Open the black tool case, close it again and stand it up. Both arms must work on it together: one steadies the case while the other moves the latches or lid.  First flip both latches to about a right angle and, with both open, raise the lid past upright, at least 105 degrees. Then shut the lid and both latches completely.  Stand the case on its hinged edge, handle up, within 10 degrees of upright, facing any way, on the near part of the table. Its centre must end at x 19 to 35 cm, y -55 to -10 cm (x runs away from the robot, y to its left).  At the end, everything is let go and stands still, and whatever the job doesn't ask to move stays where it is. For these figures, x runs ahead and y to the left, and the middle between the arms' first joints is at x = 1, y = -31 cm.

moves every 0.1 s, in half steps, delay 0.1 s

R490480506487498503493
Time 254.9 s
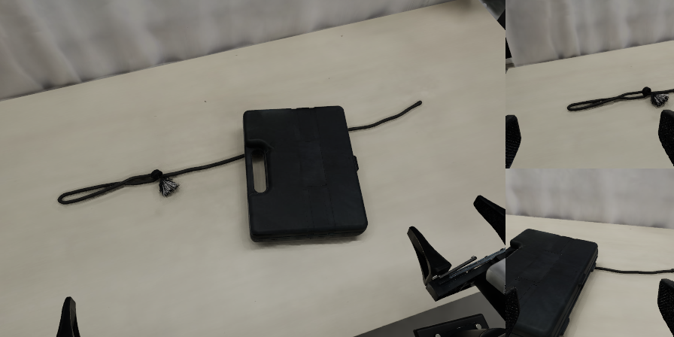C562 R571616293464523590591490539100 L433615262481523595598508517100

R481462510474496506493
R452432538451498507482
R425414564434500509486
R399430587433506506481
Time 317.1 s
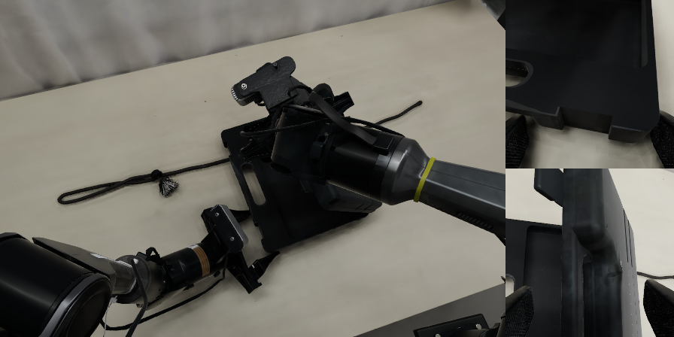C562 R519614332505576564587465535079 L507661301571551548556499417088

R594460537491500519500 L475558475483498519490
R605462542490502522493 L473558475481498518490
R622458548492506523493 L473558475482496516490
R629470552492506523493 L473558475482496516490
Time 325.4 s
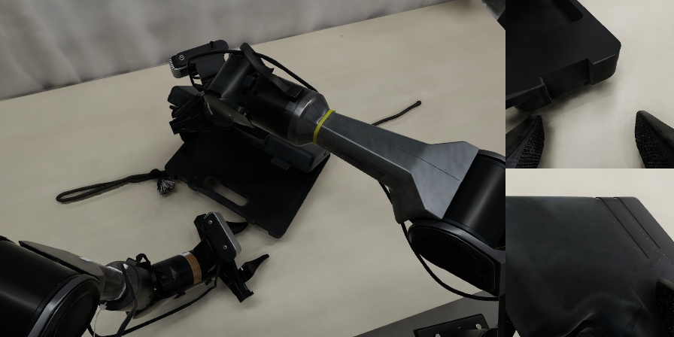C562 R488623341478586547589498545095 L503660296570553547556501417065

R530424452 L495458486505458495514
R539424474498488510493 L499472496506450493517
R547432493493476513493 L498474501506446491510
R548448505492464517486 L494474507508446492514
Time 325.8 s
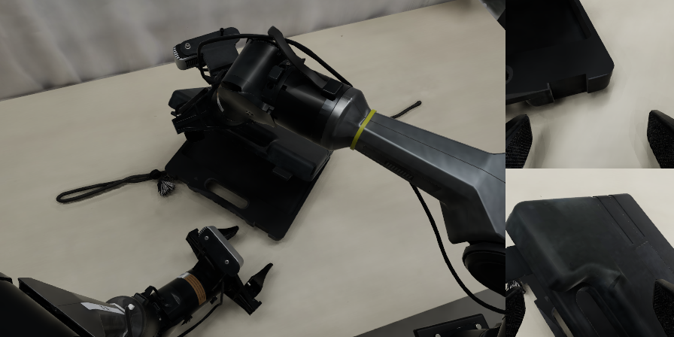C562 R492611335474585546588501547090 L503656293559553561571502430085

R545460517491460519486 L494476507508448492509
R531476516496468516486 L494480507506460493507
R520486511497476514486 L494482507506472493500
R509492504500486508486 L498482510506484493500
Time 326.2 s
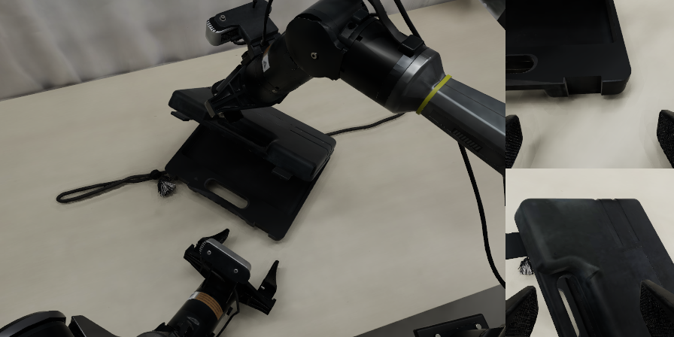C562 R499605337460585535578511562070 L502655292542551575586503449098

R504494501501492506486 L504482509506492493500
R501492502503498505486 L506482508504496493500
R503492505503500505486 L508484508503496495500
R503492505503500505486 L508484508503498495500
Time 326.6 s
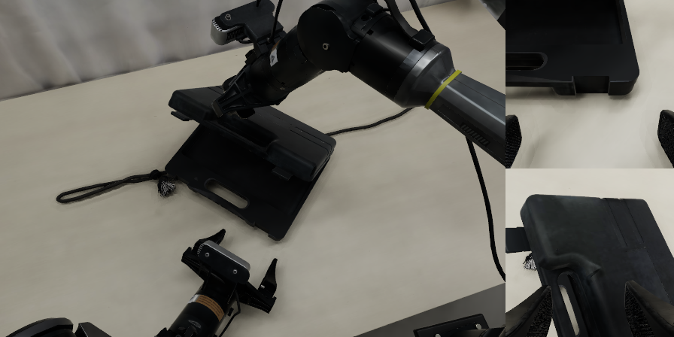C562 R499605337457585532574513566052 L501655292539551577588503453099

R503494505501500502486 L508484508503498495500
R503494505501500502487 L509484506504498493500
R505494505501502502492 L509484506504498493500
R505494505 L508484508504498493500
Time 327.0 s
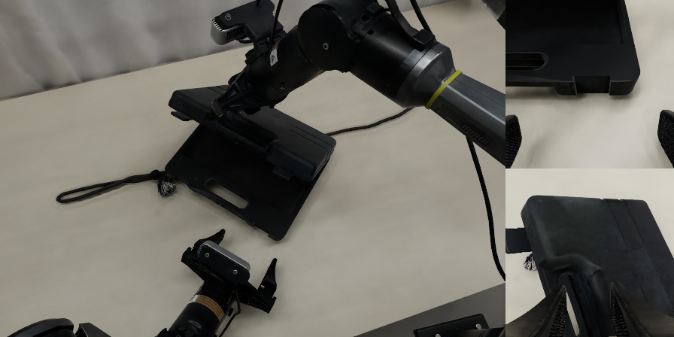C562 R499605337457584532574513566030 L501655292539551577588504453099

R503494505 L508484508504498493500
R503494505 L508484508503498495500
R503494505 L509484506503498495500
R505494505 L509484506504498493500
R505494505 L508484508504496493500
R503494505 L510484509504488493500
R503494503 L509484506506478491500
R503494503 L507486504506472491500
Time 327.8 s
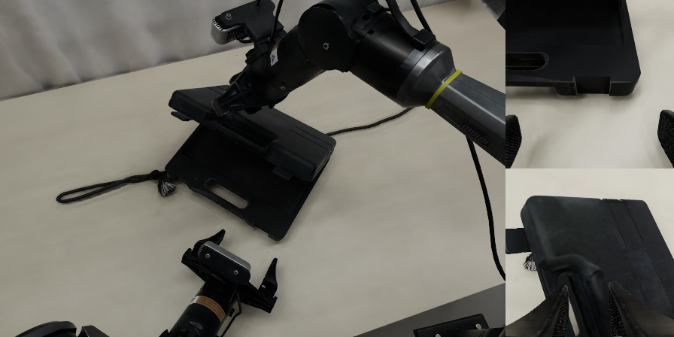C562 R499605337457584532574513566028 L501654292537550578589504456099

R503494505 L504490501506472493500
R503494503 L502492500506476493500
R503494503 L501492502503484495500
R503494503 L503490505503492495500
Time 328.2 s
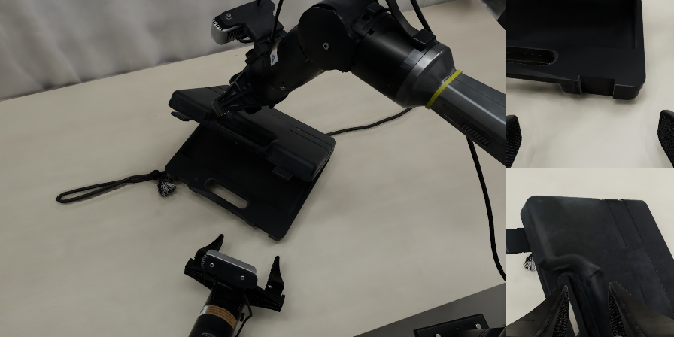C562 R499605337457584532574513566028 L501654292528548583594503466099

R503494503 L504490507503496495500
R503494505 L509490506503498495500
R503496503 L509490506503498495500
R501498502 L509490506503498495500
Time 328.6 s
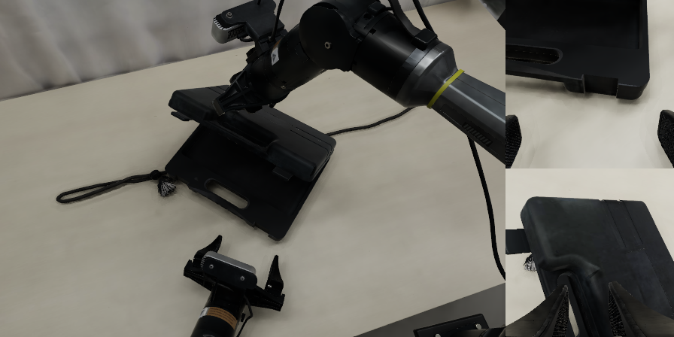C562 R499605337457584532574513565028 L501654291526548584595504469099

L509490506503498495500
L509490506503498495500
L505492505503498495500
L503494503
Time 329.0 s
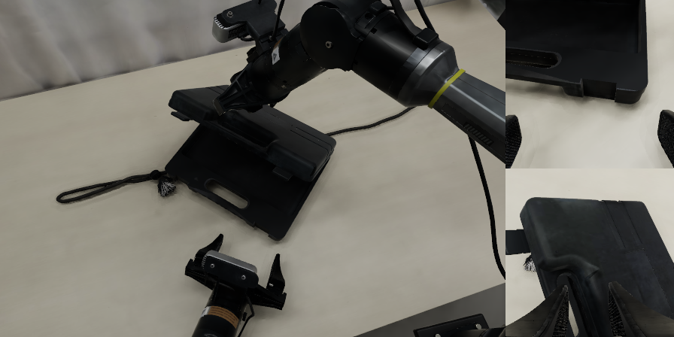C562 R500605337456584532574513565028 L501654292526547584595503469099

hold
hold
R502502500500498502500
R506508501498494501500
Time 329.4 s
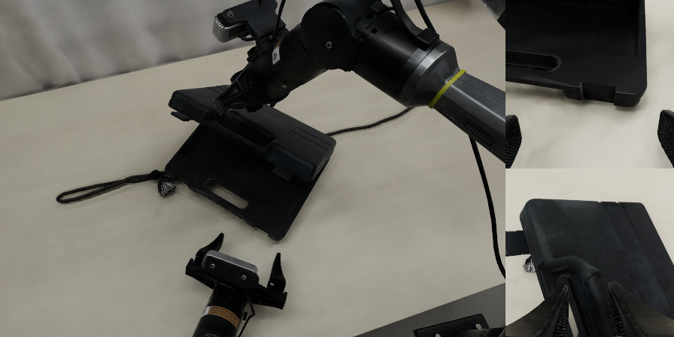C562 R500605337456584533575514565028 L502653292526546585595503469099

R512516503496488501500
R518524502494480501500
R524530504493476502500
R526534504492472506500
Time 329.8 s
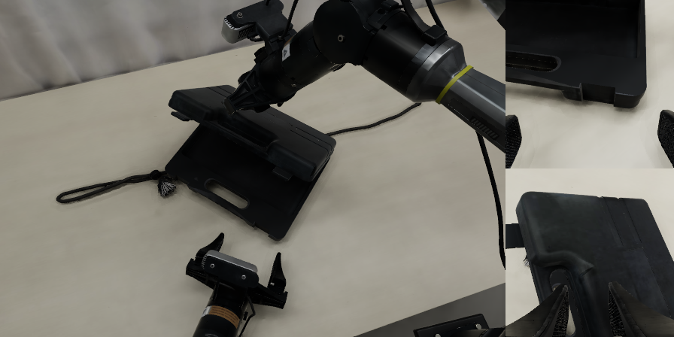C562 R502607338453584528570517569028 L502653292526546585595502470099

R526534504492470508500
R525530506495470513500
R523526506497472514500
R521526505497474514500
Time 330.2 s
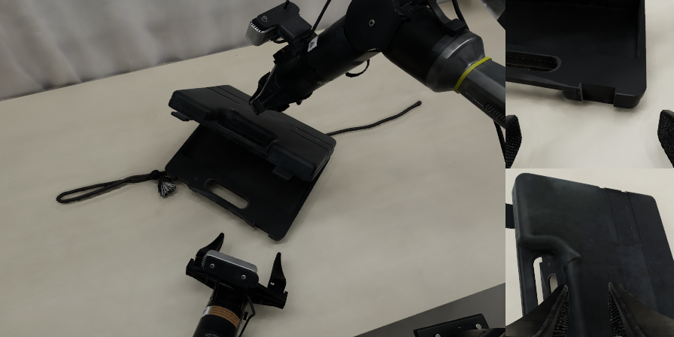C562 R507610340444581519559523577028 L502653292526546585595502470099

R518520504499478514500
R514518501499482512500
R507514498498486508500
R501512494497490503500
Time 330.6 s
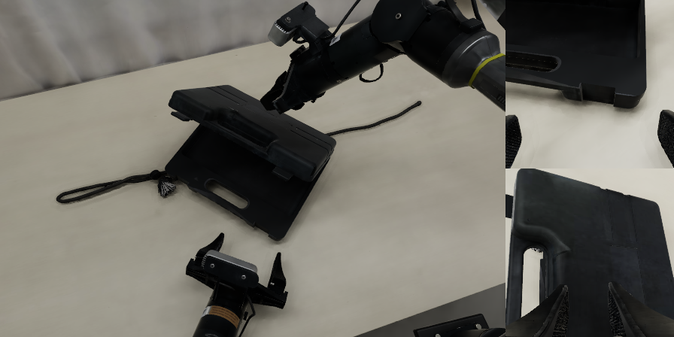C562 R510612342436576515550526582028 L502653292526546585595502470099

R498512491496494501500
R498512489494494499500
R498514491494494499500
R498512491496496499500
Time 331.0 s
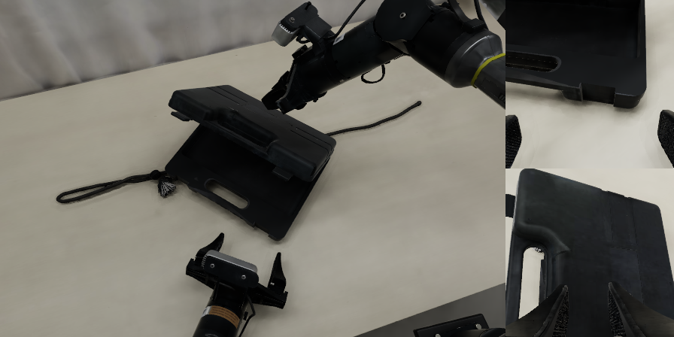C562 R511612342435574514548527584028 L502653292526546585595502470099

R498512493496496499500
R498510493496496499500
R498508493
R498508493
R498508493
R498508493
R498508493
R498508493
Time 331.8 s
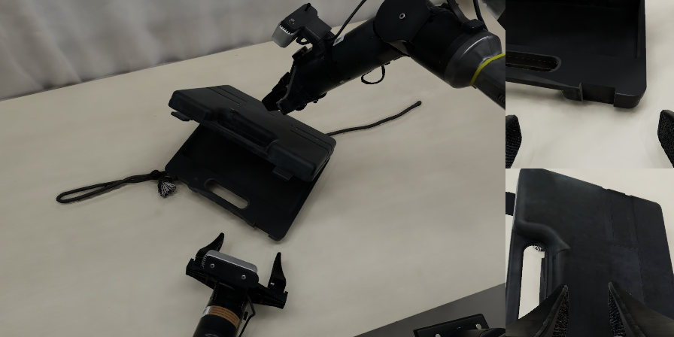C562 R511612342435575513548527584028 L502653292526546585595502470099

R497508495
R499506498
R499502498
hold
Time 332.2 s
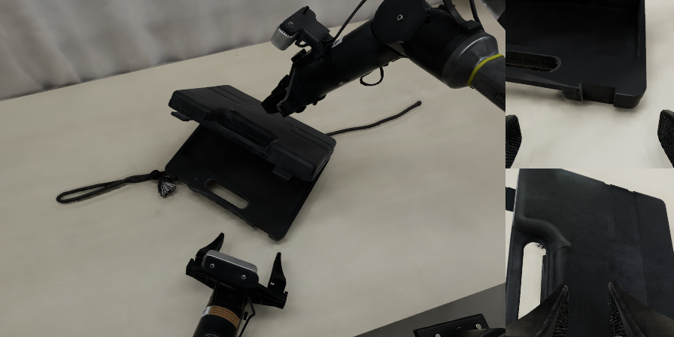C562 R511613342435575512547528584028 L502653292526546585595502470099

hold
L503510505
L506518510
L516530527
L525538541500504500500
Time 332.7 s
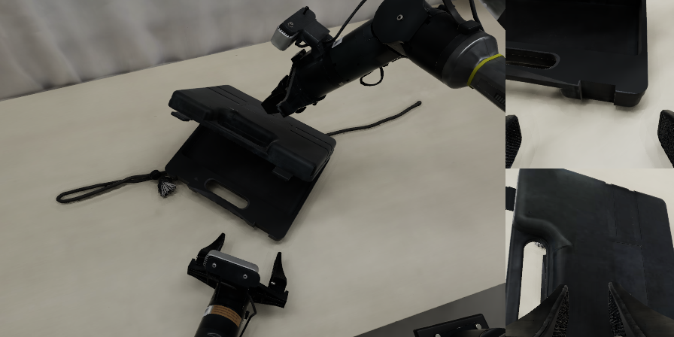C562 R511613342435575511547528584028 L502655293525546585595502470099

L533530551
L534520555
L527510541
L518510529
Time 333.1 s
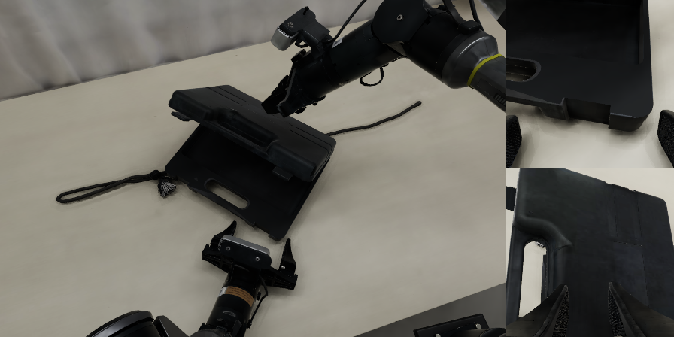C562 R511613342435575511547528584028 L507659301527545585595501470099

L509508513497504503500
L506504508
L505502503500504502493
L503500503500504502493
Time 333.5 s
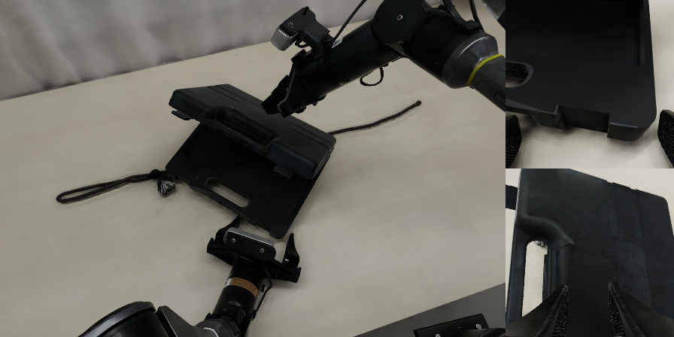C562 R511613342435575511547528584028 L509661303526546585595501470097

L503498503500504502486
L503498503500504502486
L503498503501504502486
L503498503501504502486
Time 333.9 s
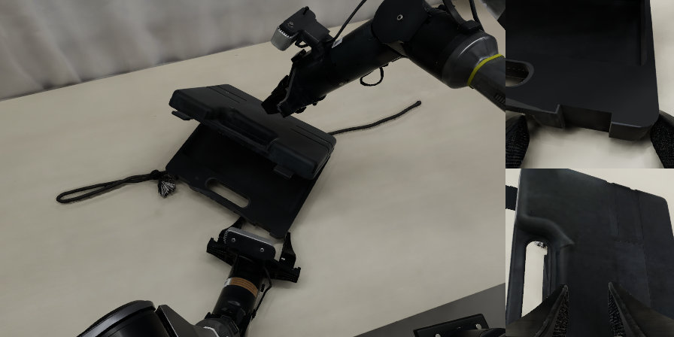C562 R511613342435575511547528584028 L508661303526546585595501470087

L503498503501504502493
L503496503501504502493
L503496503501504502493
L504498501
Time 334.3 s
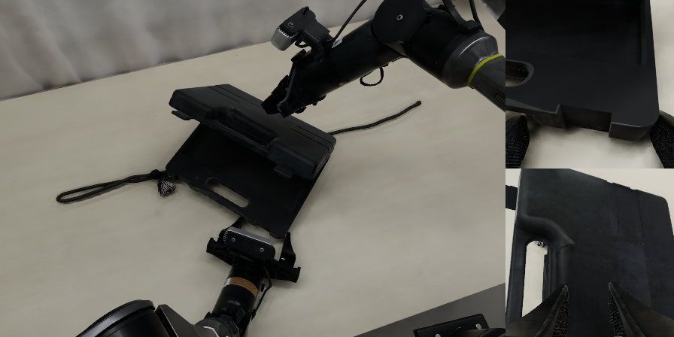C562 R511613342435575511547528584028 L508661303527546585595501470087

L504498501
L504496501
L504496501
L504498501
L504498501
L504496501
L504496501
L504498501
L504498501
L504498501
L504496501
R500510500 L499512496495502503490
R502522500 L492526490490500506490
R502546499 L490540483486500509490
R504568499 L487556476479502511490
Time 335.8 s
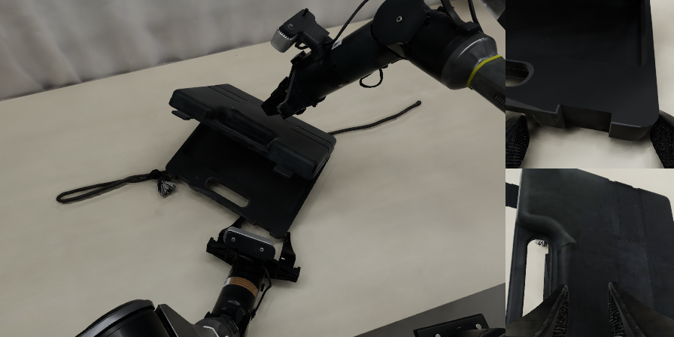C562 R511614341434575511546528584028 L508661304527546585595501470087

R500578490501500496500 L487554478481500510490
R498578481500500492500 L487550478481500510490
R489570469499500487500 L486548480483500510490
R481572450498496481500 L486548480483500510490
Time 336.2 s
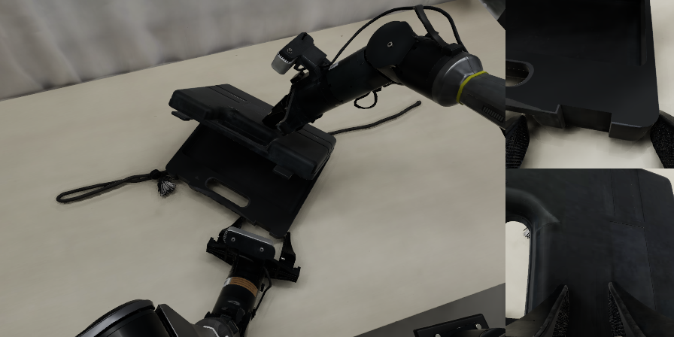C562 R511623341435575513548527583028 L508661304527546585595501470087

R473584432493490476500 L486548480483500510490
R471598417490486473500 L486548482483500510490
R473610417489488471500 L486548482483500510490
R476616420489488469500 L486548480483500510490
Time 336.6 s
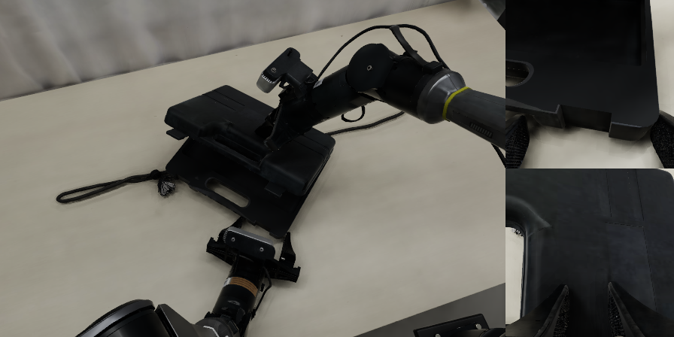C562 R508628337441579518550519585028 L508661304527546585595501470087

R482618428489490471500 L486548480483500510490
R489618436489490471500 L486548480483500510490
R497602446490492475500 L486548480483500510490
R501586453489492479500 L486548482483500510490
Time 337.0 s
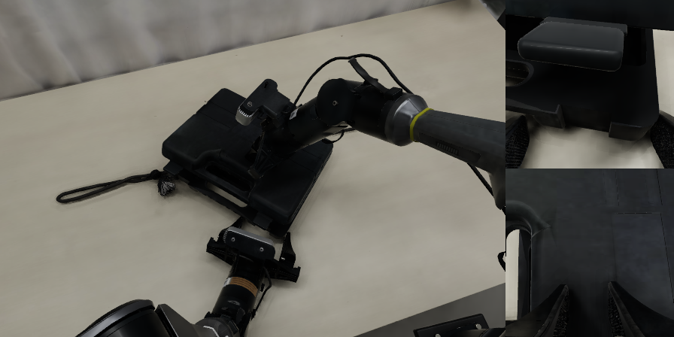C562 R504639332449584517550514585028 L508661304527546585595501470087

R512582451484492480500 L491532487488500507490
R519588445478492478500 L493516494495500505490
R521582447480492481500 L496506499500500502490
R520572449482492481500 L500496502502500500490
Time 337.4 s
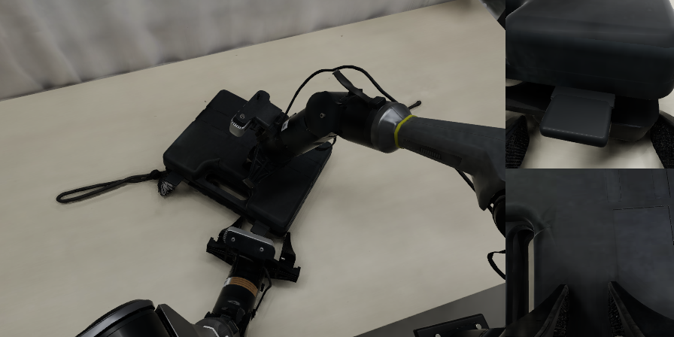C562 R503643330451586516550513585028 L508661304527546585595501470087

R512532466491494487500 L500498502500500500514
R503492480498496493500 L500500502500500500513
R503488480497496495500 L500500502500500500510
R505484481497496495500
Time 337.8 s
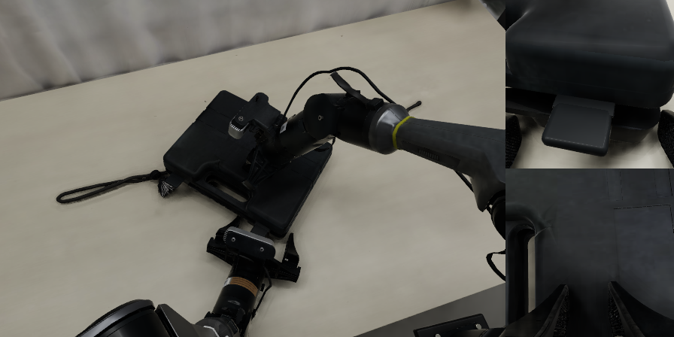C562 R503643329453587515550512586028 L509661304527546585595501470099

R502488490 L493496488
R500490498 L485494476
R500492502 L480492471494504509500
R500492502 L479490468488508516500
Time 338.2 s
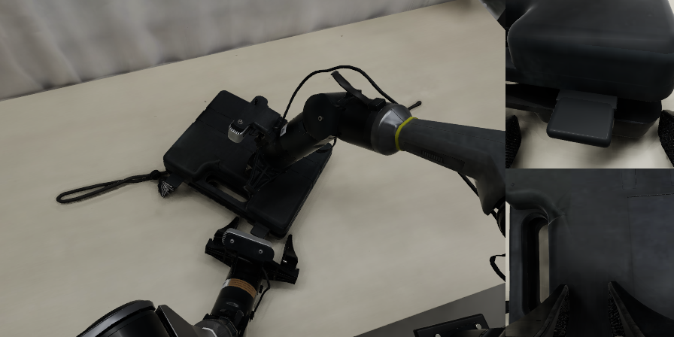C562 R503643326454588512549514586028 L507661302527547584595502469099

R500492502 L467484459476518531500
R499492504 L451484447464526547500
R500494502 L426480439455536551500
R500494502 L409478435449542549500
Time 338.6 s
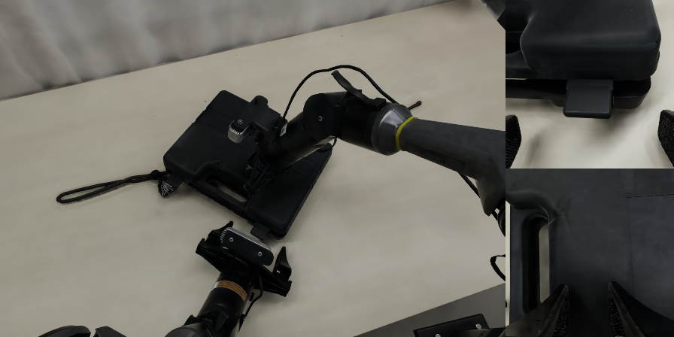C562 R503642326454588512549514586028 L503657297527560575590513458099

R500494502 L388474436449542539493
R500496502 L382470437451542531493
R498488501504498499500 L376466443458536519486
R494480499507498498500 L375464447463530510486
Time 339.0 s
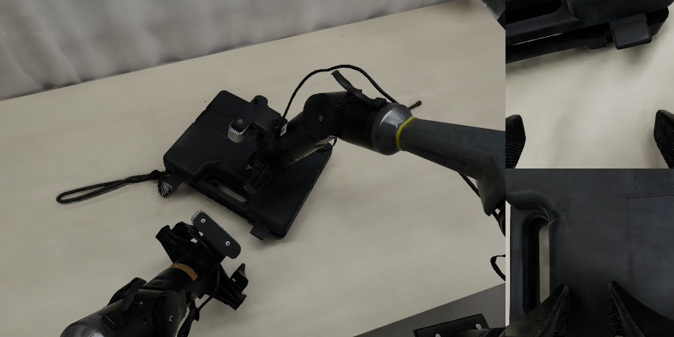C562 R503642326454588512549513586028 L486650290525582552576516437090

R478474490510500494500 L376460452469524499486
R463472481514500493500 L381456457476516490486
R453480474514500493500 L395454466483510484486
R451488474512500495500 L405452477490506481486
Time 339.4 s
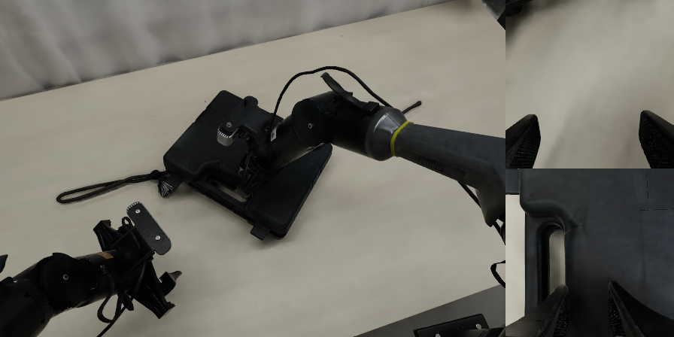C562 R500639324457589516549508587028 L464644285529589535568507427069

R448494477511502497500 L432460482494506482486
R445502479511502497500 L458470486497504485486
R449508480509502496500 L488480489498504489486
R451512480509502498500 L502486492498502491486
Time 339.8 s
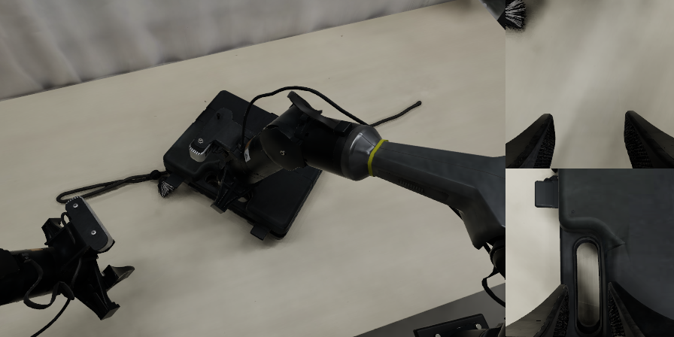C562 R492638318460590520549502587028 L450639284534588533568501427047

R462508489508502500500 L510490494499502494486
R472506495506502501500 L512492495499500494486
R483502502 L512492495499500496486
R488502505 L510492494499500496486
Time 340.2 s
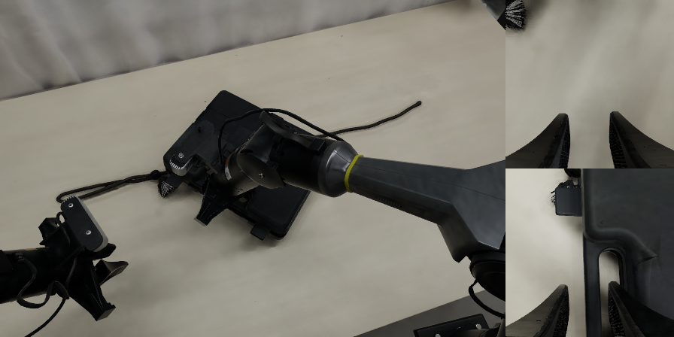C562 R487640315462590522549499587028 L450638283535588532568500426026

R490500506 L509492496499500494486
R492500506 L509492496499500494490
R492500506 L510494494
R492500506 L510494494
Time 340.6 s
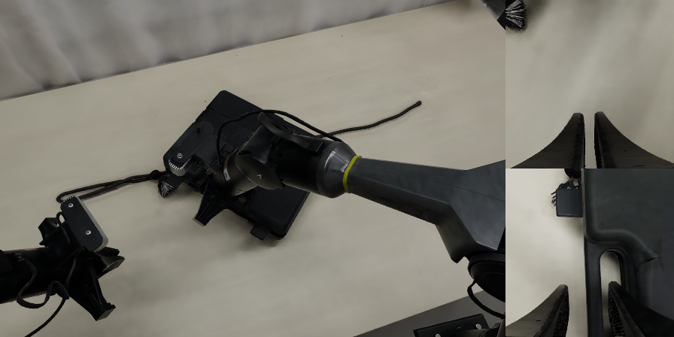C562 R486640315462590522550499587028 L450638283535588532568500426008

R492500506 L512492495
R492500506 L512492495
R492500506 L512494495
R495500503 L512494495
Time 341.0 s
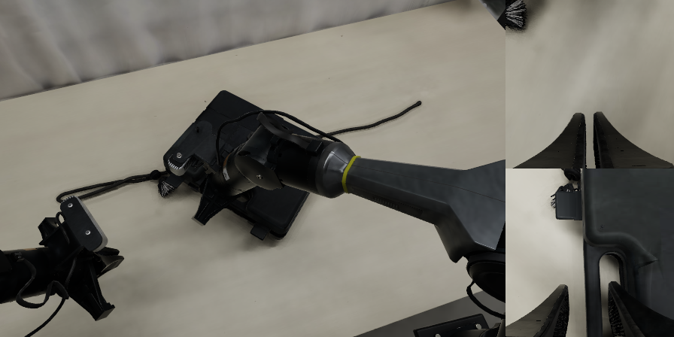C562 R486640316462589523550499587028 L450638283535588533567500426006

L512494495
L512494495
L512494495
L509494496
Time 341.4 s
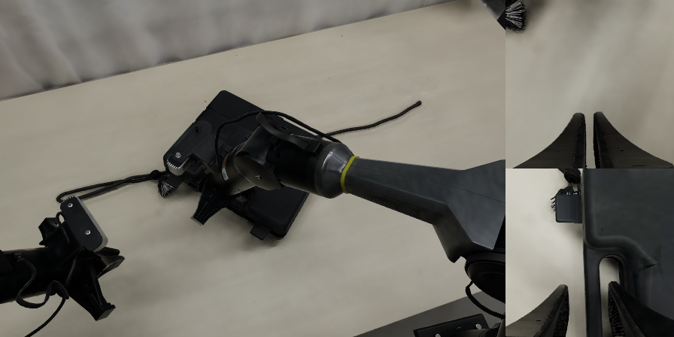C562 R485640316461589524550499587028 L450638283536587532567500426006

L505496495
L503498497
hold
hold
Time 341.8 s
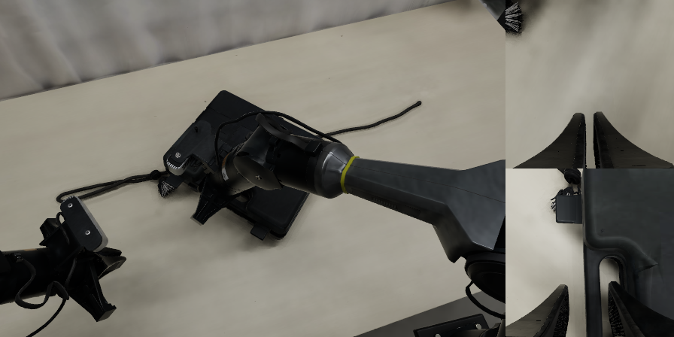C562 R485640316461589524550498587028 L451637283537587532567498426006

hold
R500508500
R500516500
R502534499
R505550497
R507562496499498498500
R507564496
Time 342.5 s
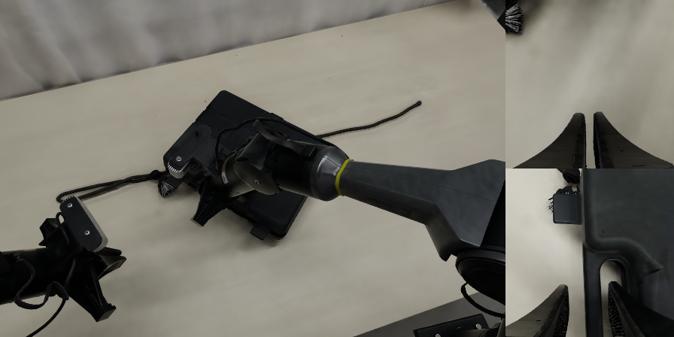C562 R485644316460588524550498587028 L451637283538587532567498426006

R505560495
R505556495
R505544495499498498493
R507532496499498498493
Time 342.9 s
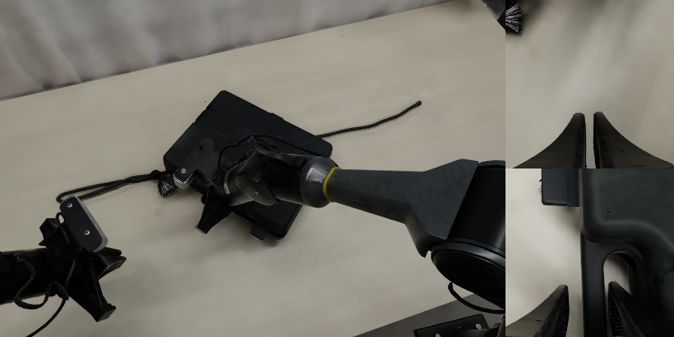C562 R485652316460589524550498587028 L451637283538587532567498426006

R507518496499498498476
R507512496499498498479
R506510493499498498486
R505510495499498498486
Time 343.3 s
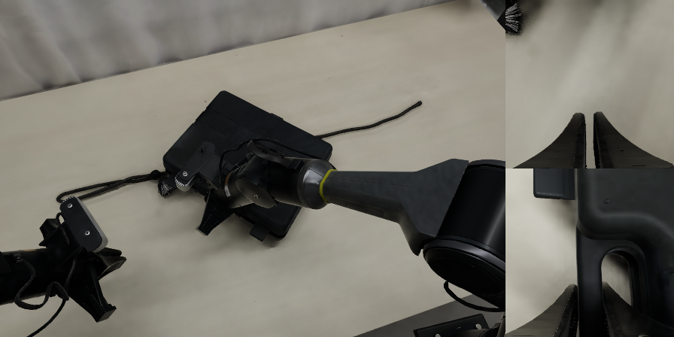C562 R485655317460589524550498587014 L451637283538587532567498426006

R505510495499498498486
R506510493
R506510493
R507510496
R505510495
R506510493
R505510495
R506510493
R505510495
R505510495
R506510493
R506510493
R505510495
R505510495
R503496497501498502490
R498480500502498509490
R497458503506498520490
R494438507508498529490
R496432516509510531490
